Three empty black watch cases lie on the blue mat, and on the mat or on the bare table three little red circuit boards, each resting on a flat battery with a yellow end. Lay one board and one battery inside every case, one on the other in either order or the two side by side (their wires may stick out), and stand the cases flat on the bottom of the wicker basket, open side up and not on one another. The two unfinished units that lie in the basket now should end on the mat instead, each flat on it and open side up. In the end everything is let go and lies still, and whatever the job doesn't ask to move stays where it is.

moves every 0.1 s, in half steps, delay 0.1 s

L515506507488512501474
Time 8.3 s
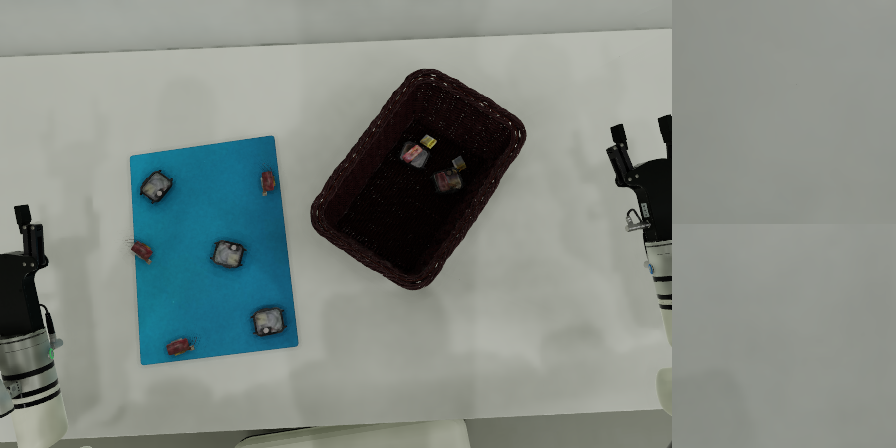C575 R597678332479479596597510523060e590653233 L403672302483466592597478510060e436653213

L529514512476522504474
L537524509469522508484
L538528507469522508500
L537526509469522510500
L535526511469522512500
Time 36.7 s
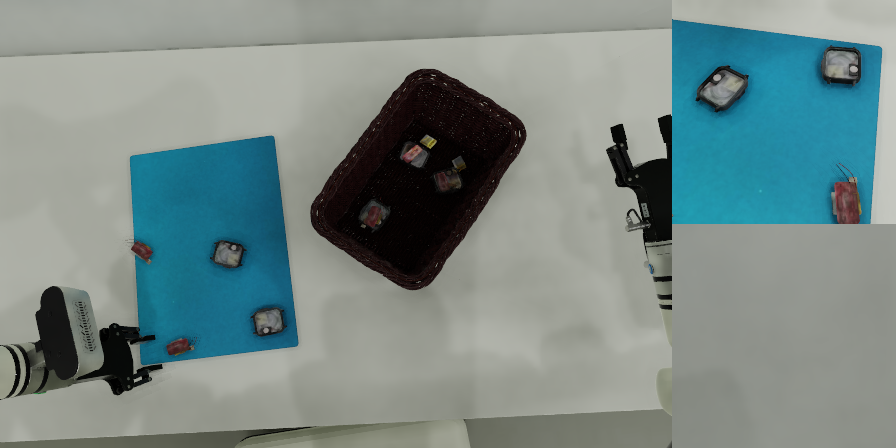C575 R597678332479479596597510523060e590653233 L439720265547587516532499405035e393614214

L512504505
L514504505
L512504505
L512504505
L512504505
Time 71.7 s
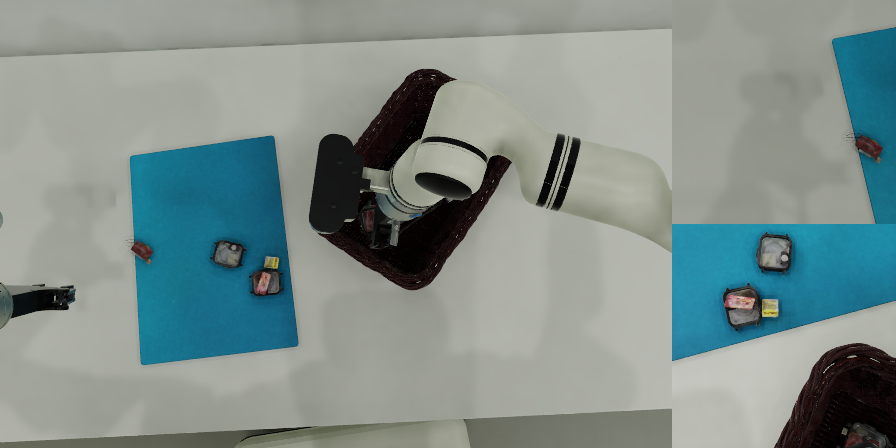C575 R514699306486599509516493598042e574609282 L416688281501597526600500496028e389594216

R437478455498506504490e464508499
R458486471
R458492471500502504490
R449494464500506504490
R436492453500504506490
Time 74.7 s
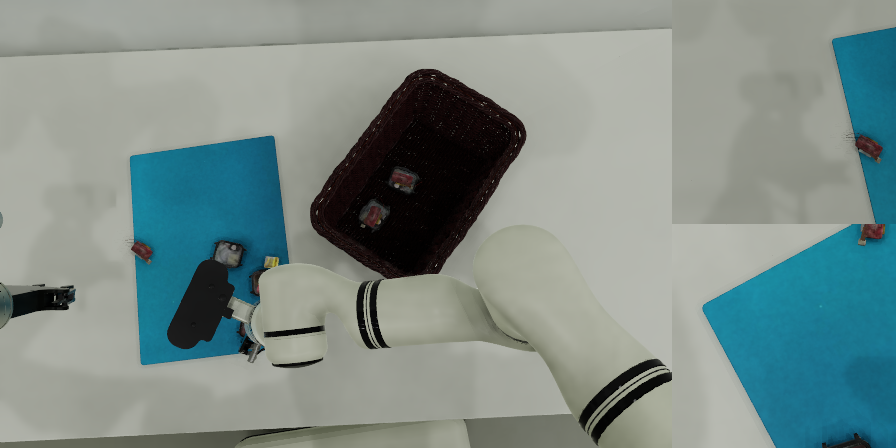C575 R473723275476597510538500592051e541622270 L416688281501597526600500496028e389594216

R508466501e506468521
R506476504e503472516
R502492502
hold
hold
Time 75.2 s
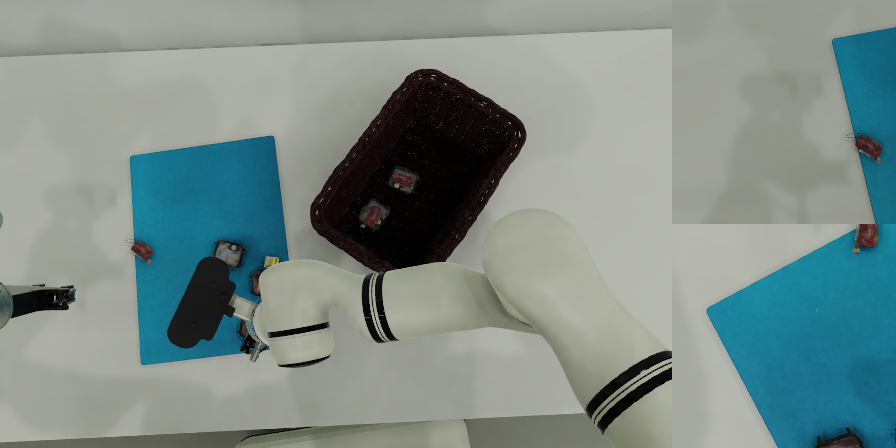C575 R474719275476597511538499592051e542618273 L416688281501597526600500496028e389595217

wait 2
R508480499498504500500 L509514507500488500506
R518462499498506500500 L519528514500478500506
R536454507500508500500 L527530516500478500500
R547452512502510500500 L525526516500478500500
R549456514502510500500 L519524514500482500500
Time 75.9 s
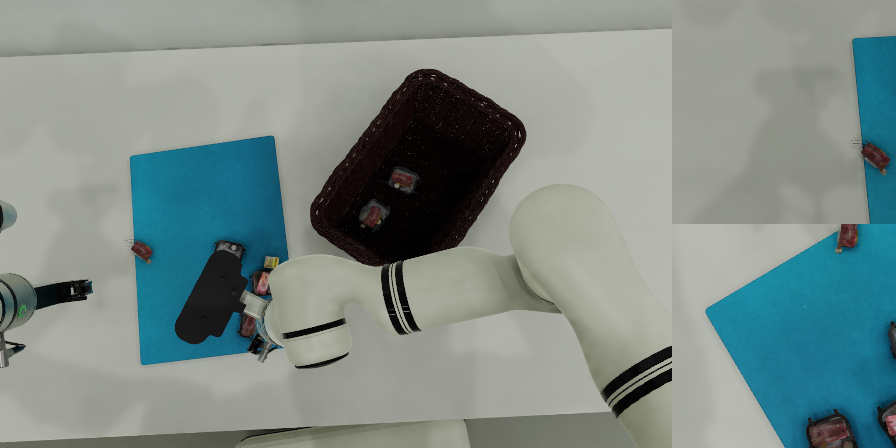C575 R481711275477597511544500590051e548613277 L419693283496597525599500515033e391600222

R553462516502512500500 L519522514502482500500
R561466517500514500500 L517522513502478500500
R563468519500514500500 L519522512500480500500
R562472521500514500500 L519522512500478500500
R565474519500514500500 L519522512500478500500
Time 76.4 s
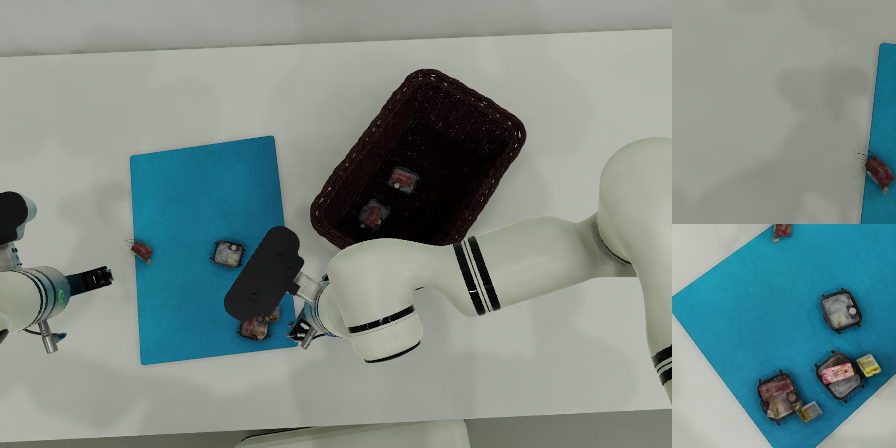C575 R495702279478597514554500584051e561607282 L423699286491597524594500535033e395609228

R561476519502514500500 L517520511500480500500
R560478521502514500500 L517520511500478500500e525540518
R564478521500516500500e566500497 L519522512500476500500e529544518
R557482519500516500500e559504495 L519520510500482498500
R557486517500516500500 L519520512500482498500
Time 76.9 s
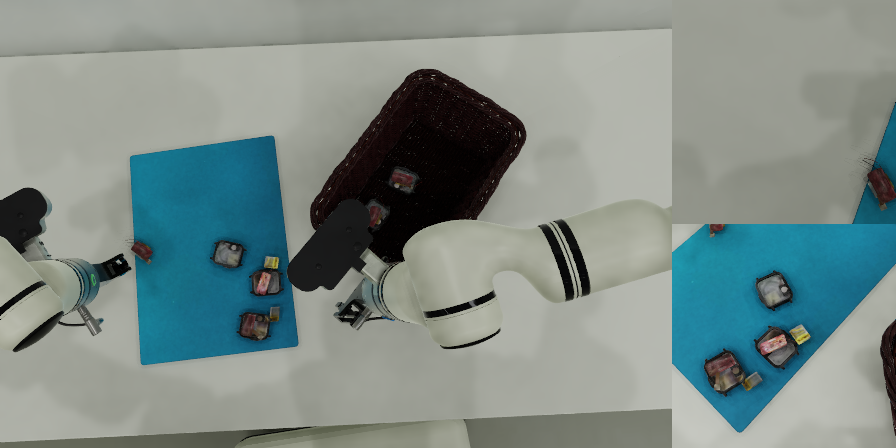C575 R511697283481597517565500576051e576604283 L427705289486597522585500553033e401617233

R563484519500516500500 L515520513500476500500
R553486516500512500500 L517516509500484500500
R551486514500512500500 L517516507500484500500
R559484517500516500500 L515520509500478500500
R547490514500512500500e545500486 L513514507500486500500
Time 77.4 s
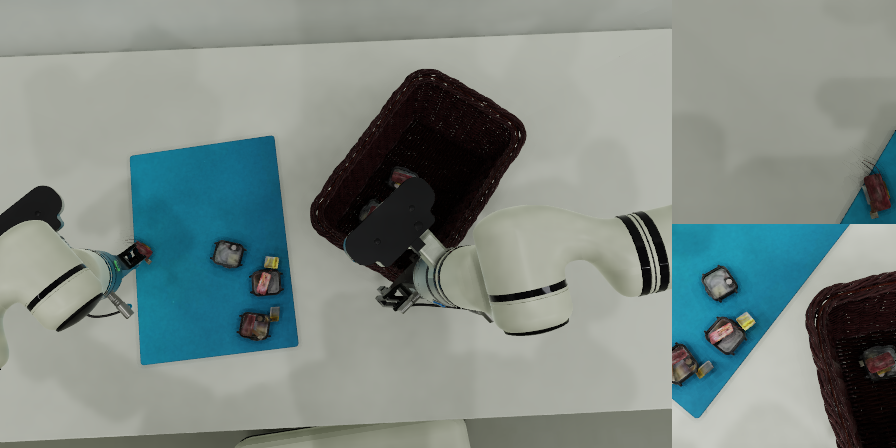C575 R526693288483597519574500567051e589601280 L429709291482597519572500570033e407623238

R545490512500512500500e546504482 L513514509500488500500
R557488515500516500500 L513520511500482500500
R567486519500518500500 L519522512500482500500
R563488517500516500500 L519520510500484500500
R559488517500514500500 L517518509500486500500
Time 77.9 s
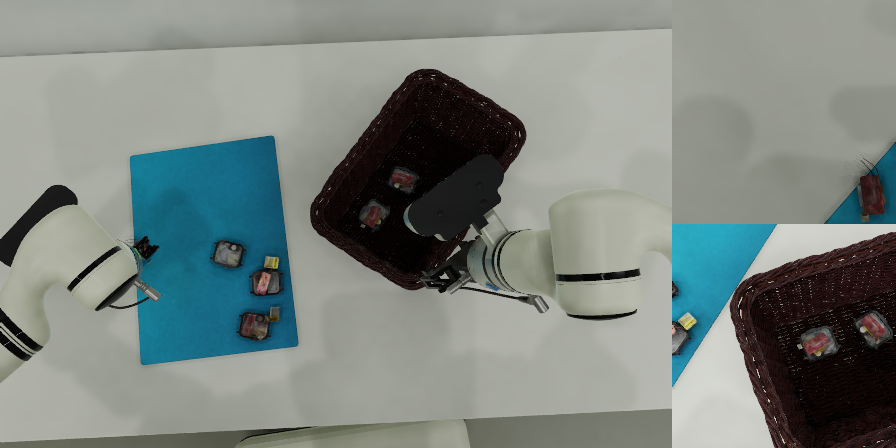C575 R539689291485597521582500557051e602598275 L432714293479597516560500580033e413627242

R557488515500514500500 L515518509500486500500
R555490515500512500500 L515516511500486500500
R553490512500512500500e541494467 L517516511500488500500
R549490514500512500500e537496467 L513510507500494500500e520514504
R549494510498512500500 L508502505e508510497
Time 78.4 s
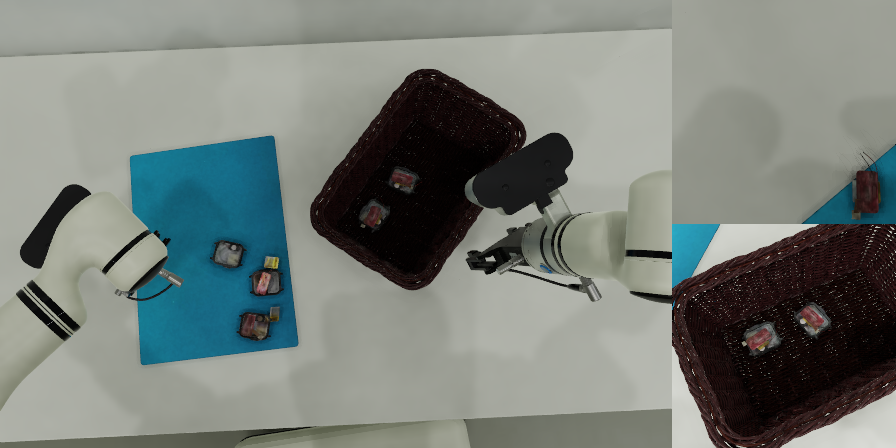C575 R553687295488597523587499549051e613594267 L436718296478597513551500586033e419629245

R547494512500512500500
R547492514500510500500 L498502496
R541492511500508500500
R539494513500510500500
R537494511500508500500
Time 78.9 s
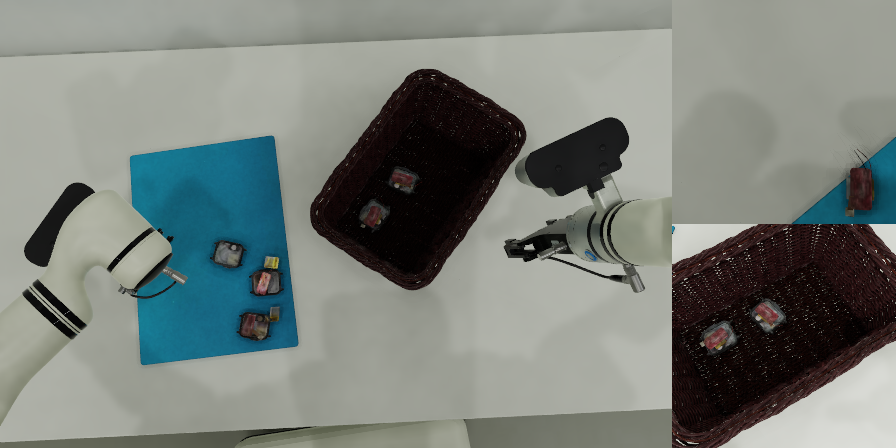C575 R563685298490597523591500542051e619590261 L436718296478597513551500586033e420630245

R537494511500508500500
R537494511500508500500
R535494511500508500500
R533494511500506500500e514500479
R529496508500506500500e514502481
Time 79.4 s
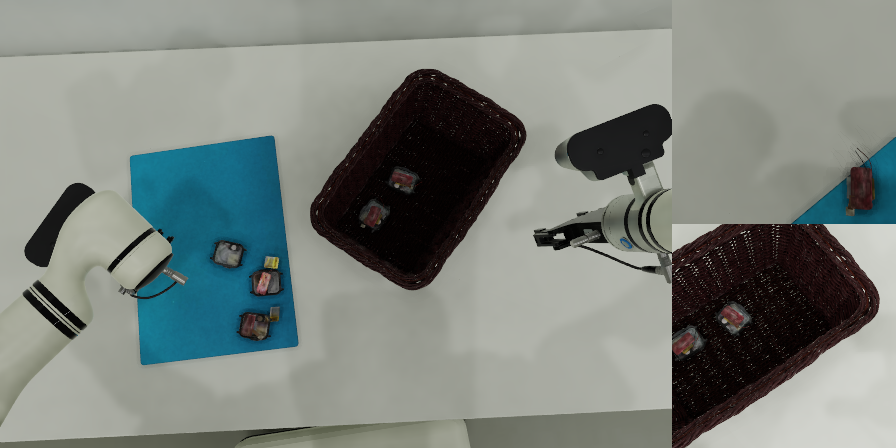C575 R572683301491597524593500537051e622587256 L436718296478597513551500586033e420630244

R530498506500506500500
R528496506500504500500
R518496505
R516498505500504500500
R516498505
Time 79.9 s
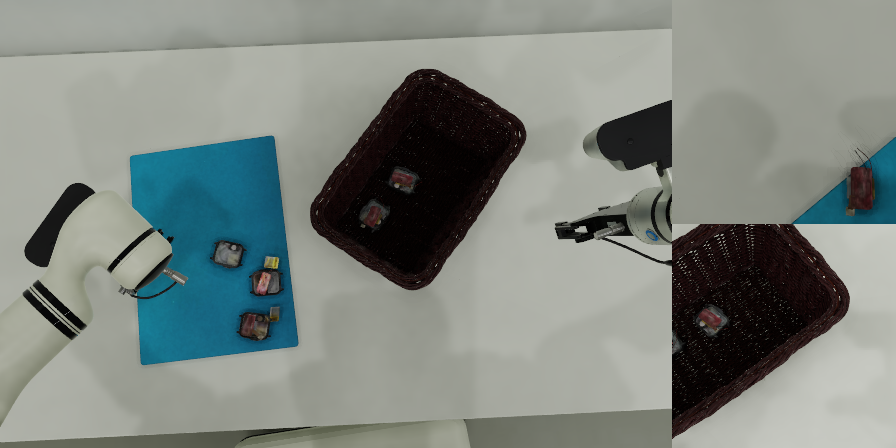C575 R577682302491597524594500534051e624586252 L436718295478597513551500586033e420630244

R518498505500504500500
R510498503
R510498505
R514498505
R518498505500504500500
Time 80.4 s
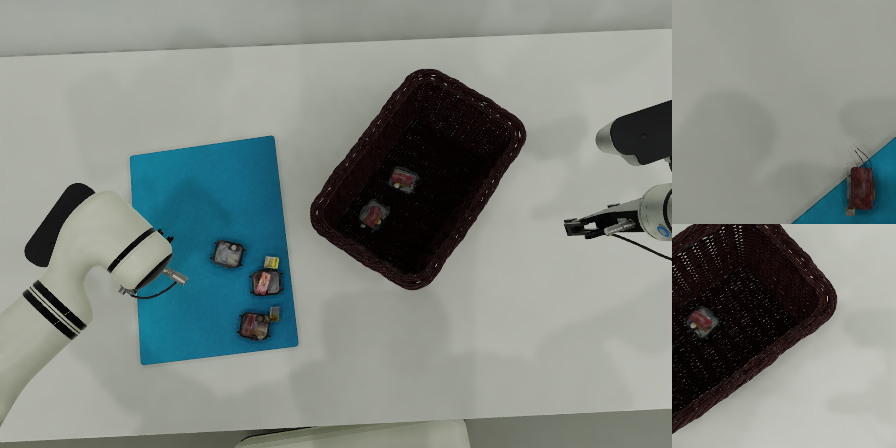C575 R580682302492597524595500532051e625585251 L436718295478597513551500586033e420630244

R514498505
R508498505
hold
hold
hold
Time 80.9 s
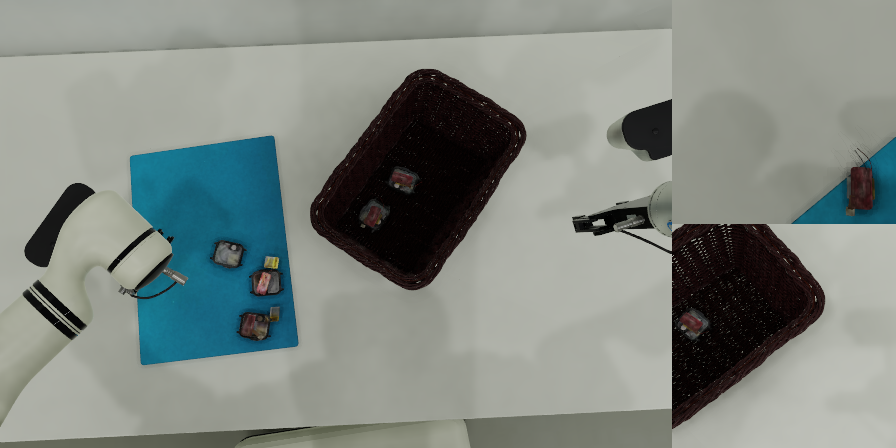C575 R582682303492597524595500531051e625584250 L436718295478597513551500586033e420631244

L496502504502500500500
L491506507504500502500
L493506507
L493506507502502504500
L491506509503502506500
L495504510
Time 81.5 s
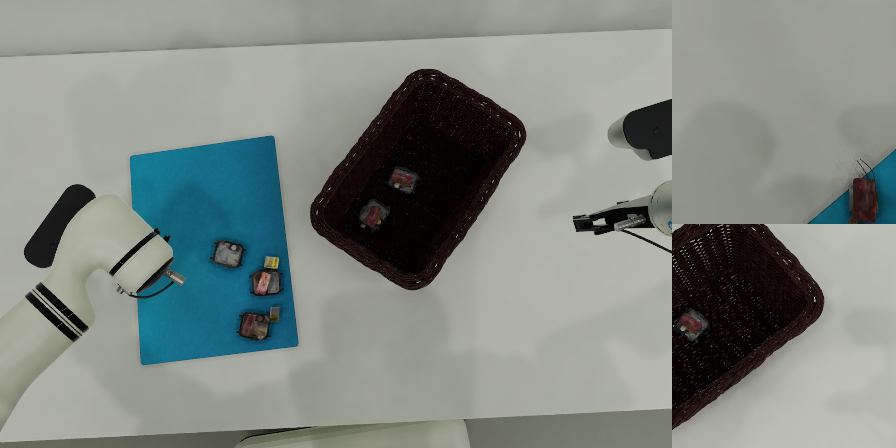C575 R582682303492597524595500531051e625584250 L433719297474595515552500586033e421631244

L495504512504502504500
L493506511503504506500
L495504510
L495504512504502504500
L493506513505502506500
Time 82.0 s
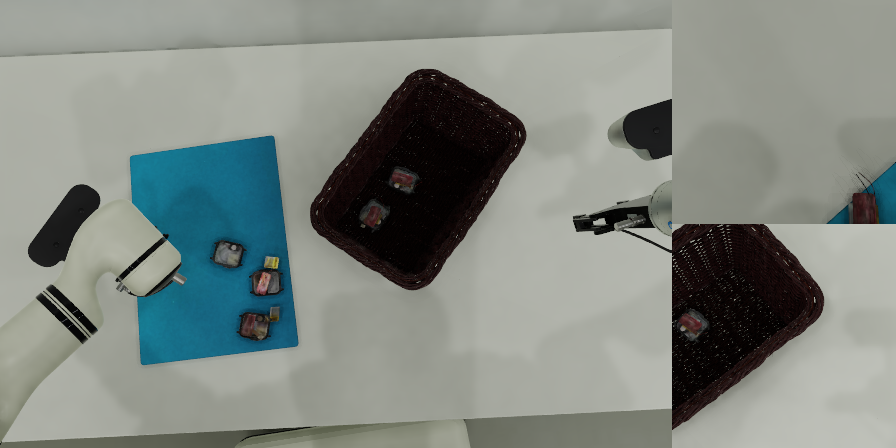C575 R582682303492597524595500531051e625584250 L431721299471594518553500585033e422632244

L497506510504502504500
L497504510504502504500
L493506511504502504500
L495506510504502504500
L495506510
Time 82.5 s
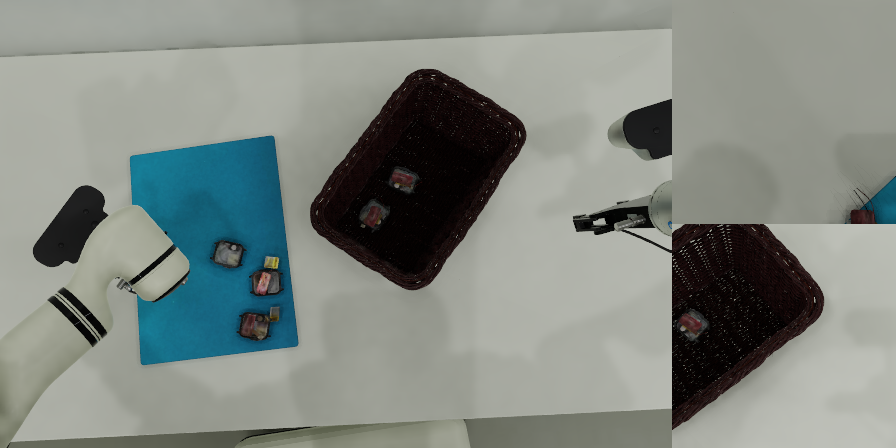C575 R582682303492597524595500531051e625584250 L429723300467592521554500584033e423633244

L495508510504502504500
L495504508
L500508506
L495510508
L498508506
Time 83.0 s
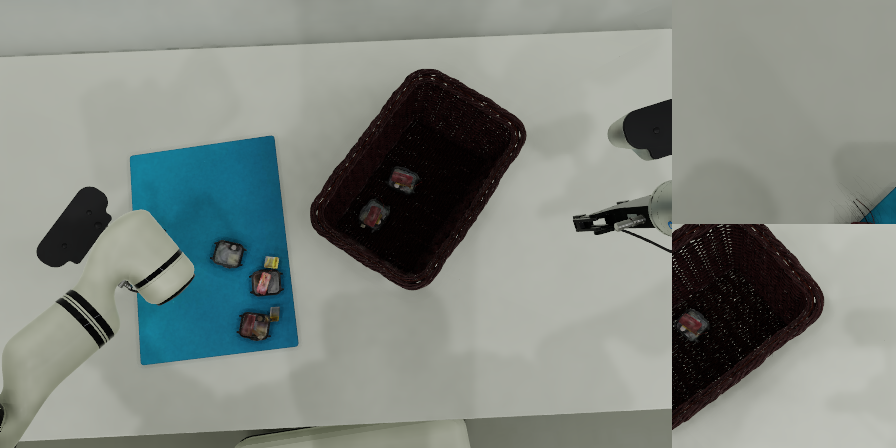C575 R582682303492597524595500531051e625584250 L428725302465591523554500584033e424634244

L502506504
L502506504
L502506504
L502506504
L500500500
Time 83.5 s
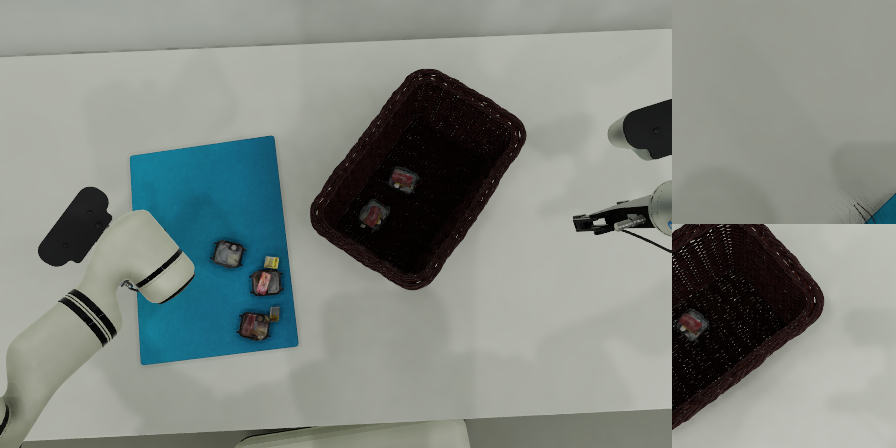C575 R582682303492597524595500531051e625584250 L428726303465591523554500584033e425634244

L500500500
hold
hold
L500500500500500500478
L500500500500500500478
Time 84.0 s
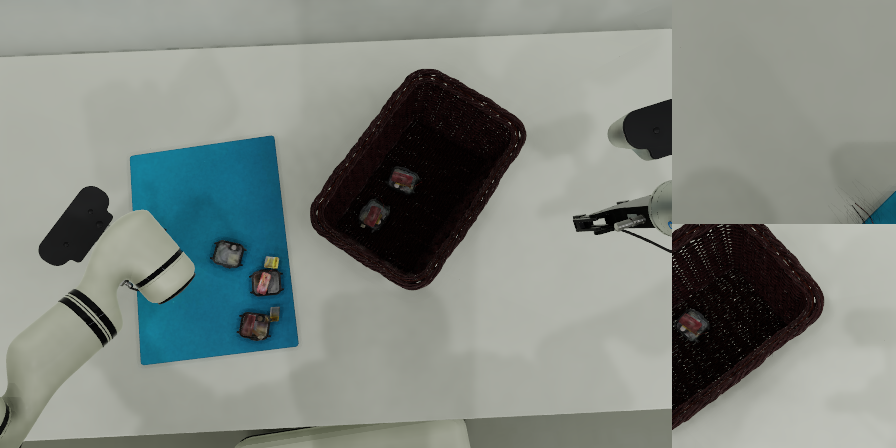C575 R582682303492597524595500531051e625584250 L428726303465591523554500584026e425634244

L500502500500500500485
L500500500500500500492
L500500500500500500492
L500500500500500500492
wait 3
L500502500
L500490500
L500480500
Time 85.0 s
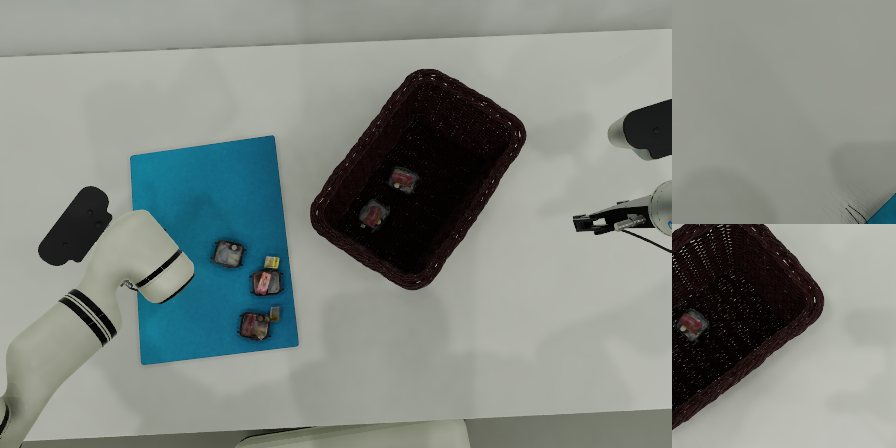C575 R582682303492597524595500531051e625584250 L428726302465591523555500584020e425634244

L498470502
L498466502
L498478504
L498492504
L498496502
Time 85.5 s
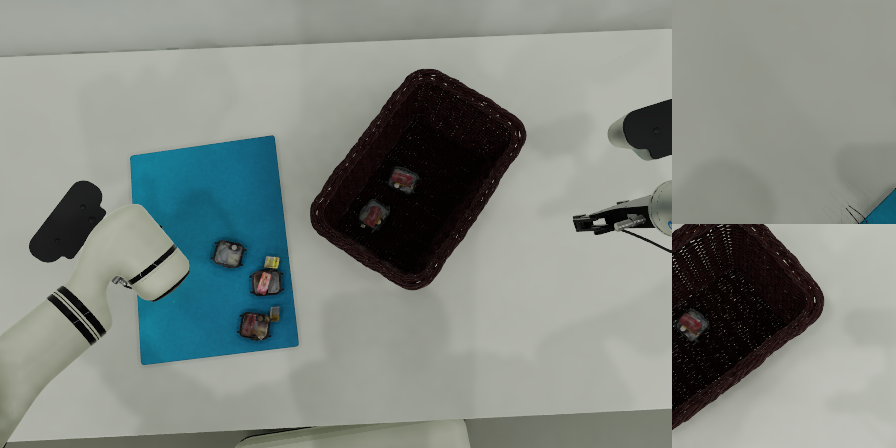C575 R582682303492597524595500531051e625584250 L428721302465591523555500584020e423632245

L500496502
hold
hold
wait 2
L516500499500496500490
L530500500500494500490
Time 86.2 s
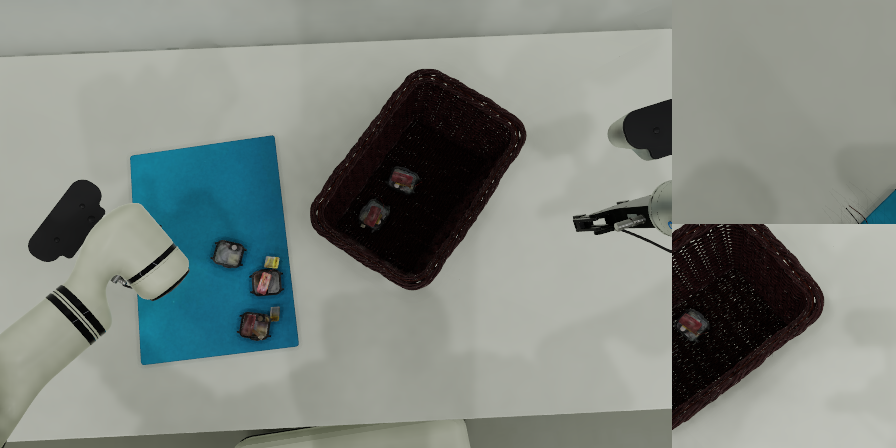C575 R582682303492597524595500531051e625584250 L428720302464591522553500585020e425632246

L556502501500490500490
L562502499500486502490
L562502501500490500490
L548500502500492500490
L536500499500494500490
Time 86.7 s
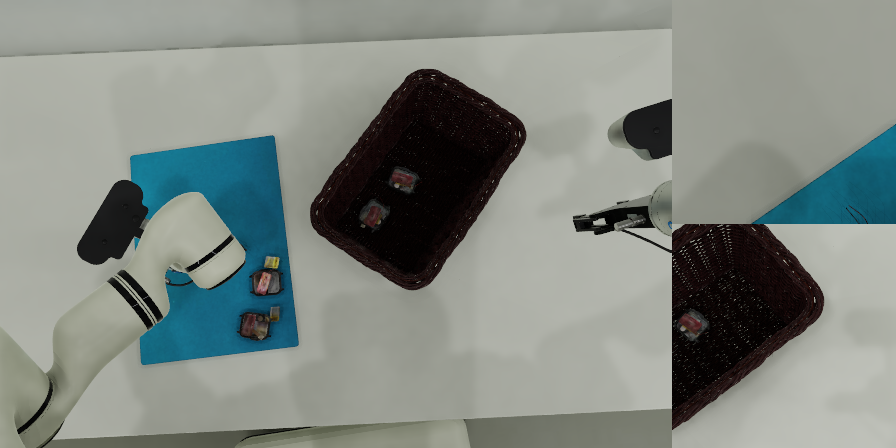C575 R582682303492597524595500531051e625584250 L441721302462591518543500590020e435633250

L532500499500496500490
L524500500500496500490
L520500502
L516500499500496502490
L514500499
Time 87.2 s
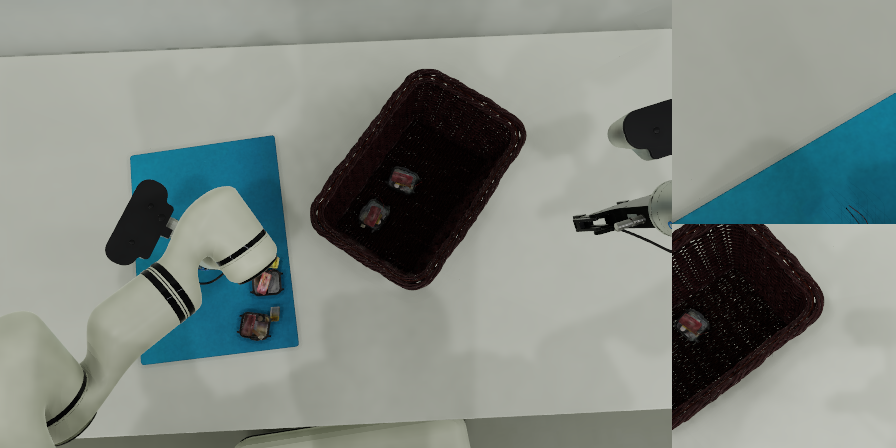C575 R582682303492597524595500531051e625584250 L447721302461591517540500592020e442633252

L516500501500498500490
L516500501
L512500499
L506502498e503490510
Le499488510
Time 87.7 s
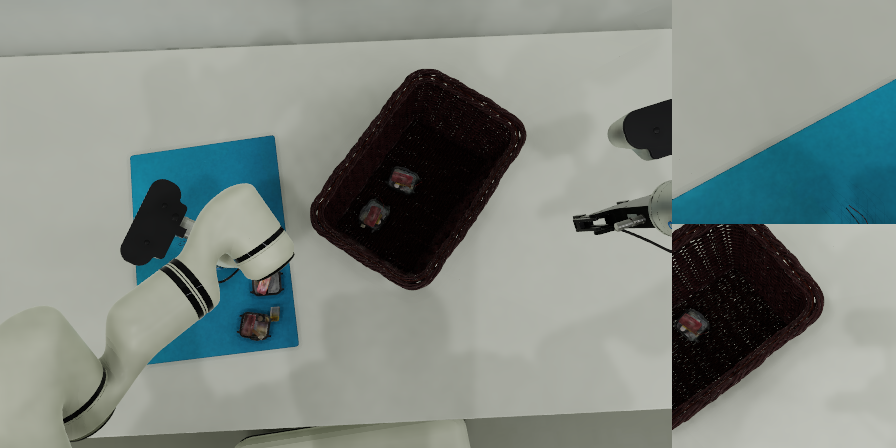C575 R582682303492597524595500531051e625584250 L450721301461591516539500592020e445633253

L498498504
hold
hold
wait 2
L520502500500494500490
L540504499500490500490
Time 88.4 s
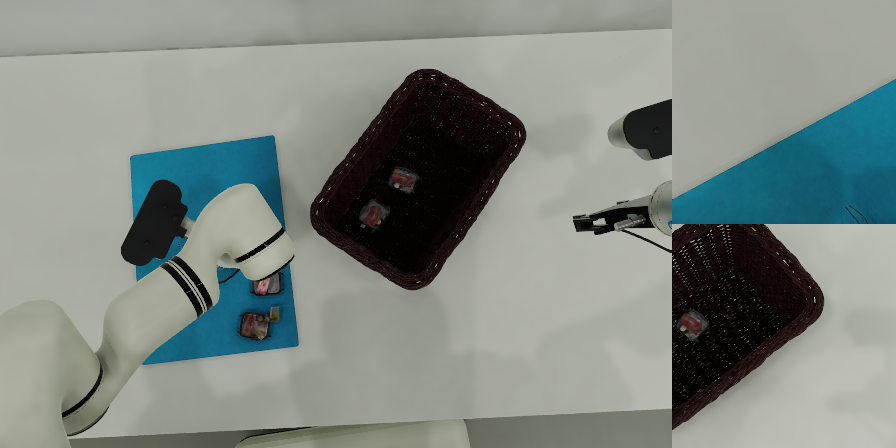C575 R582682303492597524595500531051e625584250 L450721302460590515536500593020e447632254

L554506498500492498490
L548508498500494498490
L534508499
L524510500500498500490e534488507
L514510501e524488506
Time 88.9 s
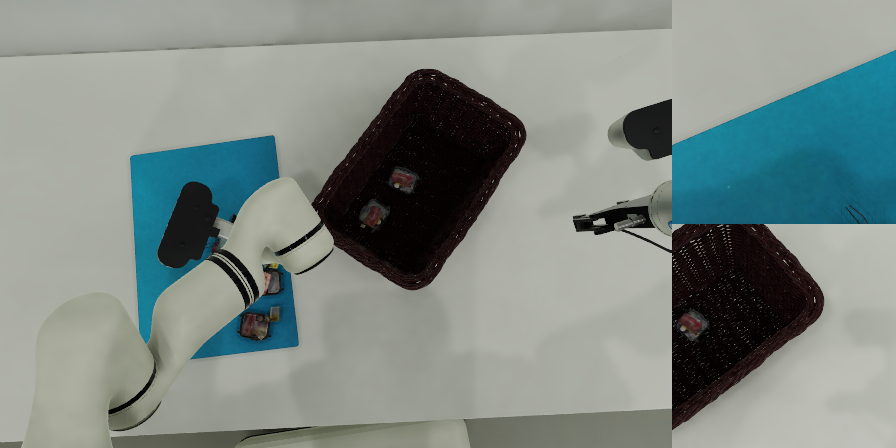C575 R582682303492597524595500531051e625584250 L459723301459590513531500595020e457630255

L512506503
L506502500500502500532
L504500498500500500532
L502498500500500500524
L500500498498500500506
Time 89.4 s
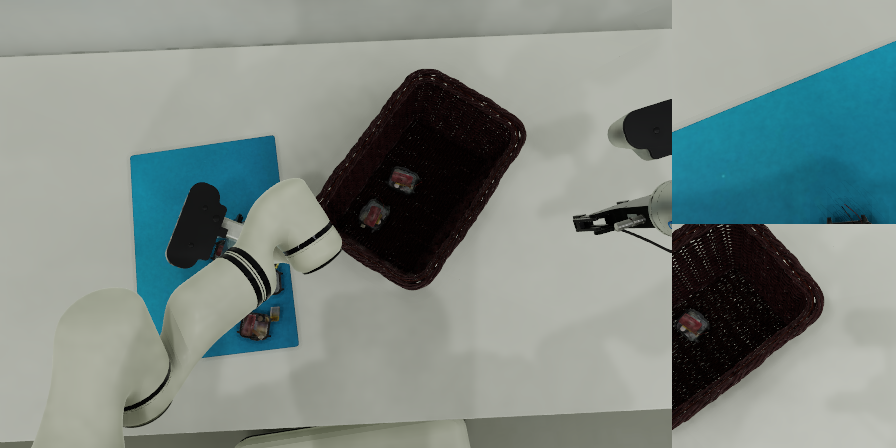C575 R582682303492597524595500531051e625584250 L460724302459590514531500595050e459629256

hold
Le495490508
L502504498e497490508
L502506502
L500508500
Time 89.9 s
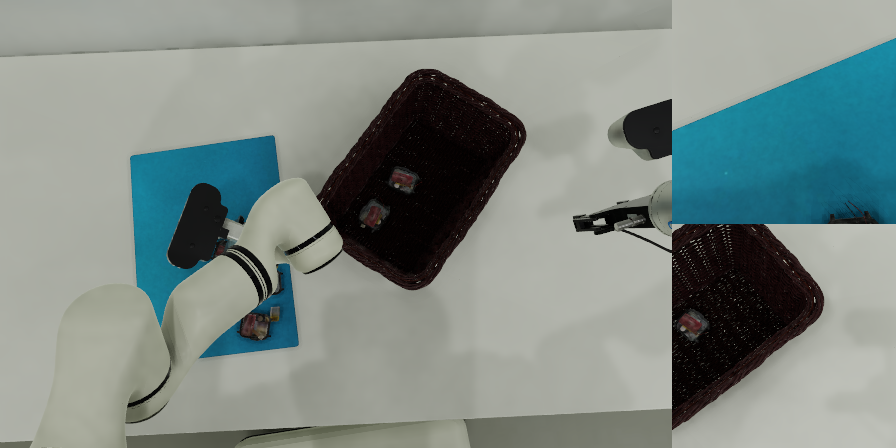C575 R582682303492597524595500531051e625584250 L460724302459590513531500595050e460628257

L502510498
L502506500500500500477
L502502500500500500477
L502500500500500500485
L500500500500500500490
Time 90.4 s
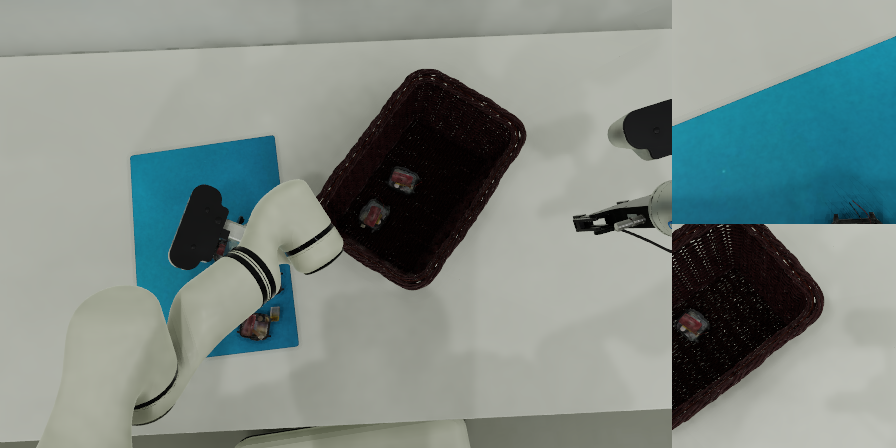C575 R582682303492597524595500531051e625584250 L461725302459590513531500595037e460628257

L506486500500504500491e487484513
L510470501500506500491e480478518
L520456506500518500490
L525450508500532500490
L530454506500536500490
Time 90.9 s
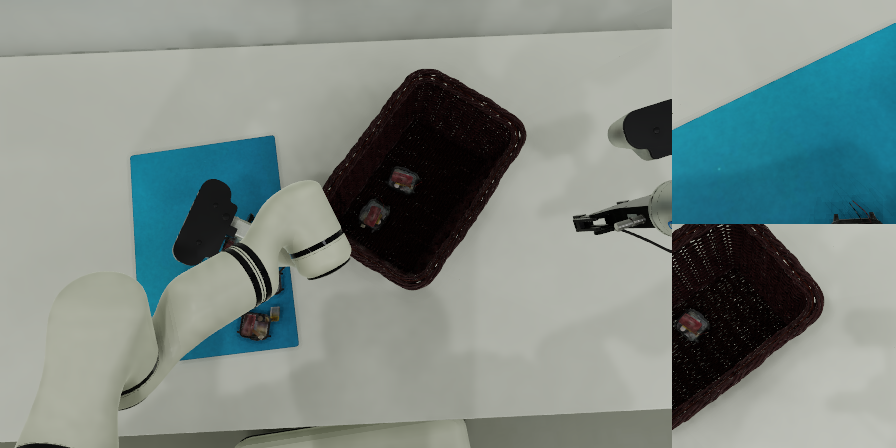C575 R582682303492597524595500531051e625584250 L467718302463591519545500589037e457624259

L524460506502536502490
L510478503502520502490
L496494502
L492500501
L496500500
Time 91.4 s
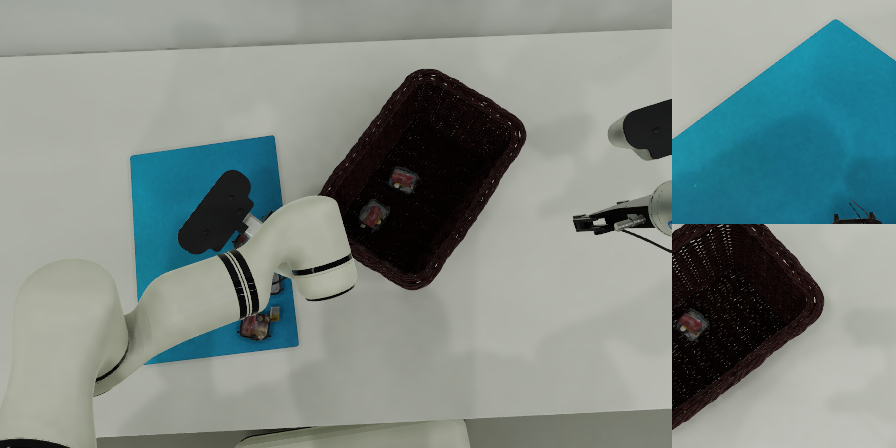C575 R582682303492597524595500531051e625584250 L470712303466591525558499582037e453622261

L496500500
L496502500
hold
hold
hold
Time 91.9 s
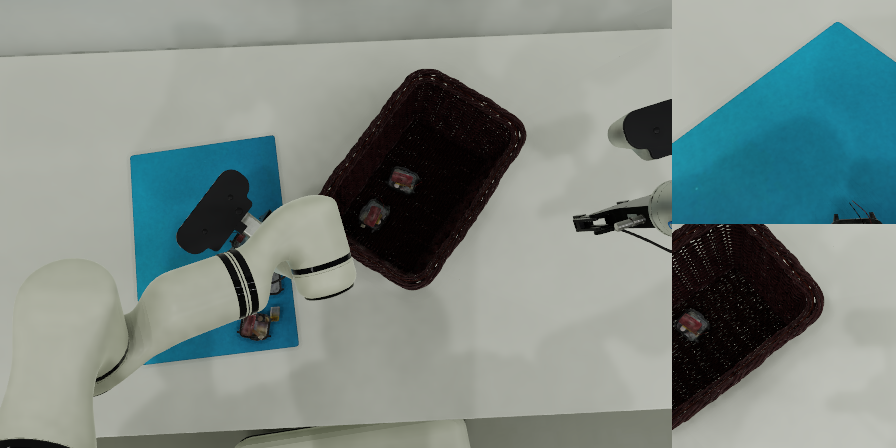C575 R582682303492597524595500531051e625584250 L470713303465590525558500582037e453621261

hold
L512482497498510500490
L525466494498520500490
L538456501502530500490
L546456506502534500490
L548458508500536500490
L548462508500536500490
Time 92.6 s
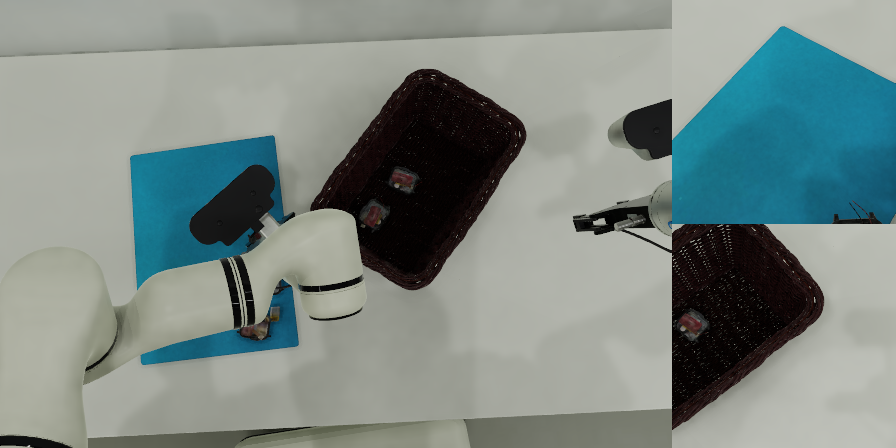C575 R582682303492597524595500531051e625584250 L480703303473591532578501563037e452617263

L547466510502536500490
L548468508502538498490
L548472508500538498490
L545476510500536500490
L549480510502536500490
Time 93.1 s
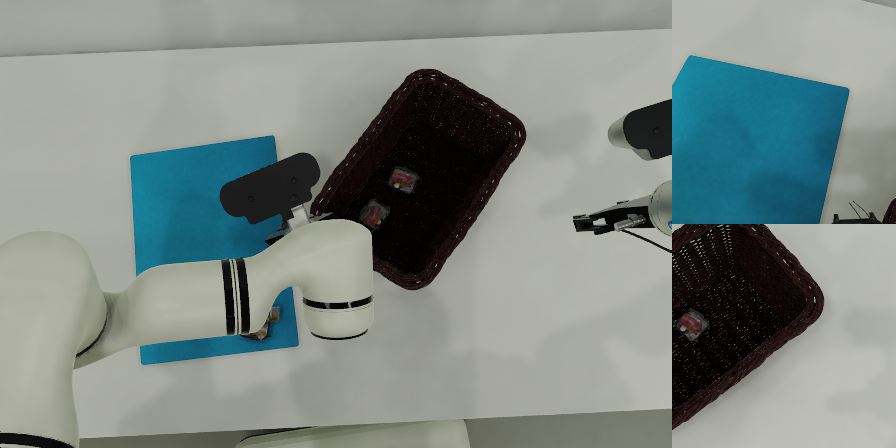C575 R582682303492597524595500531051e625584250 L491696304485591539594501533037e451612265

L552484508500536498490
L550490506500536498490
L550492508500536498490
L550500508500538498490
L550504508502536498490
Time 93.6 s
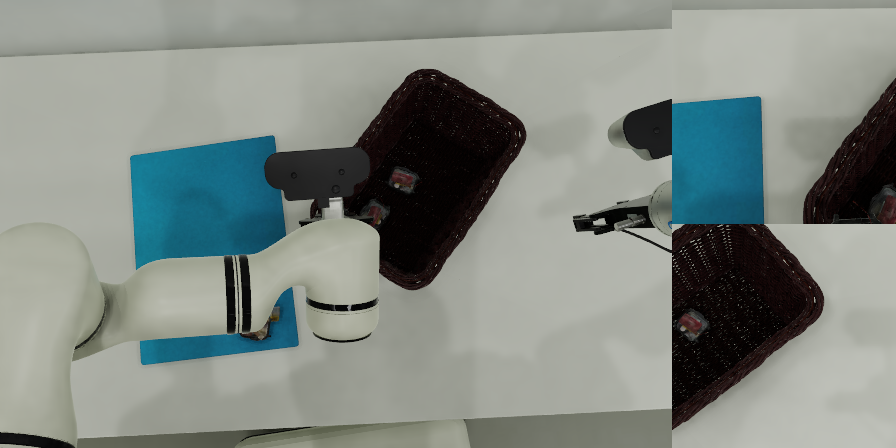C575 R582682303492597524595500531051e625584250 L504694306500591542600500498037e452609266

L548510506500534500490
L550512506500536500490
L548518504500536498490e504518494
L546524504500536498490e504522494
L542532503498534498490
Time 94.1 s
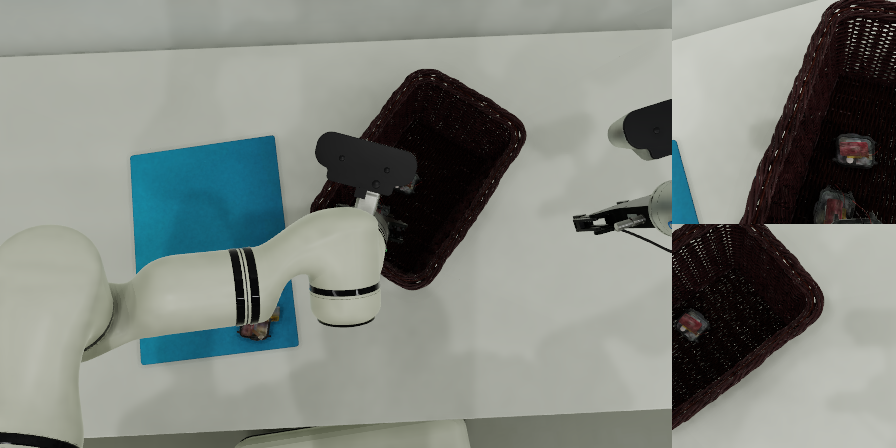C575 R582682303492597524595500531051e625584250 L516698308514590540593501465037e454611265

L540536501498534498490
L536544499498534498490
L532550499498536500490
L526556498498534498490
L524560496498534498490
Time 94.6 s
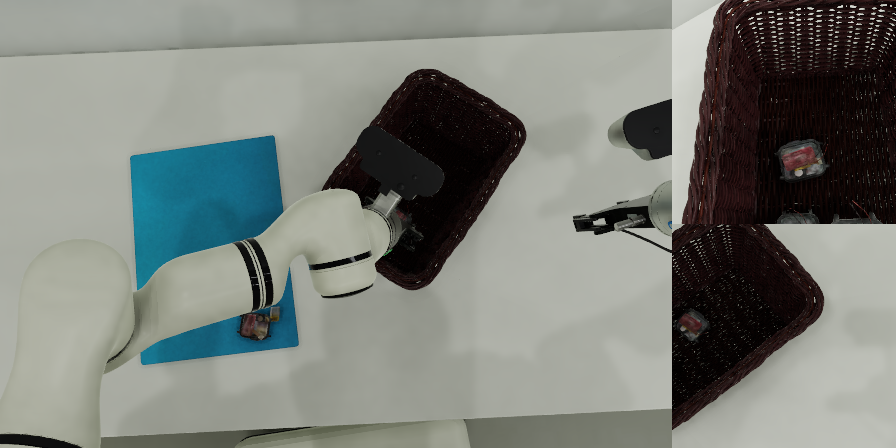C575 R582682303492597524595500531051e625584250 L525709310527591533576502435037e457616263

L516560495498530498490
L515556493496524498490
L509544493496512498490
L509532493498504498490
L508520495
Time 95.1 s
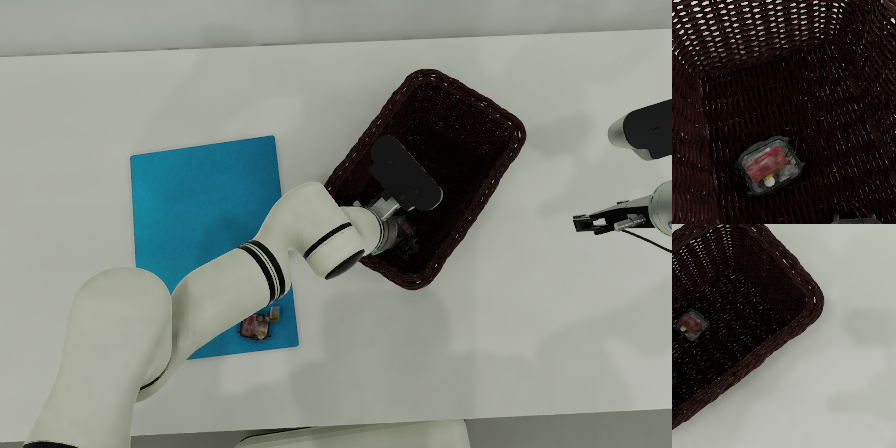C575 R582682303492597524595500531051e625584250 L526722309532591527561501421037e462623259

L504514496
L504508496498500498514
L502504498498498498509
L502500498500498498506
hold
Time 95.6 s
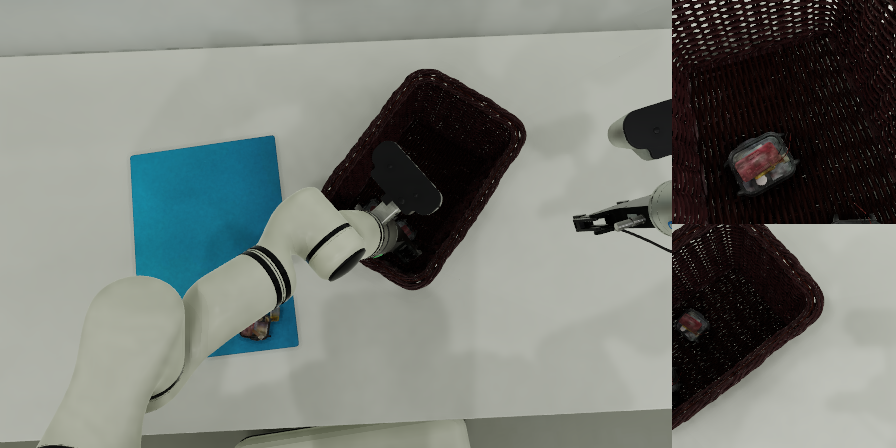C575 R582682303492597524595500531051e625584250 L527724309533591526562500421046e462624259

L496482500e489478515
L492466501e478464524
L473432506
L452412504
L425408510
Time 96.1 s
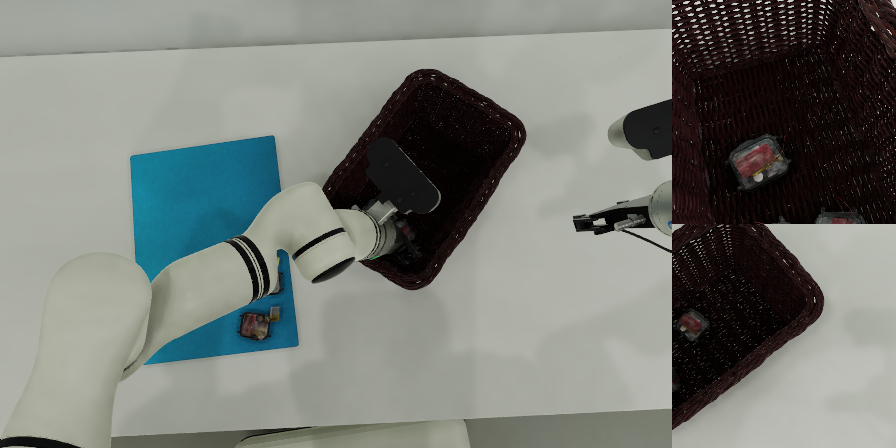C575 R582682303492597524595500531051e625584250 L523712307534591525561499421046e453616263

L413412509
L421432506
L435446507e434472493
L464474501e464492493
L484496501
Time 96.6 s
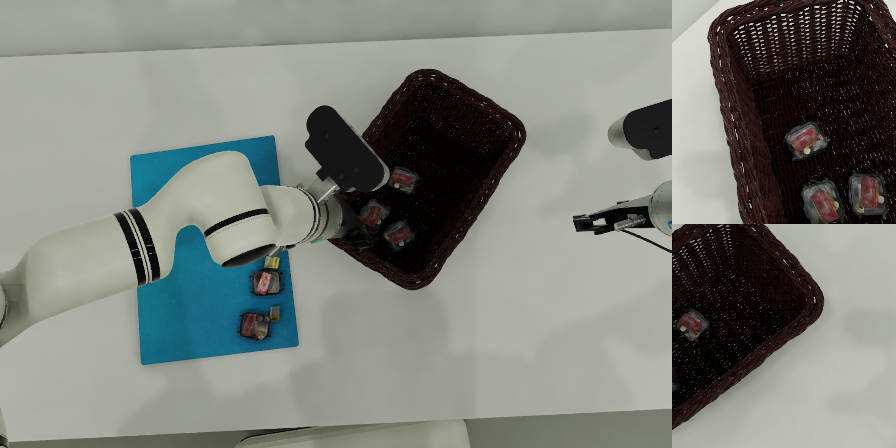C575 R582682303492597524595500531051e625584250 L508696308534590527561500421046e436605265

L496502498
hold
hold
L504522500498494504460
L510542505498488506460
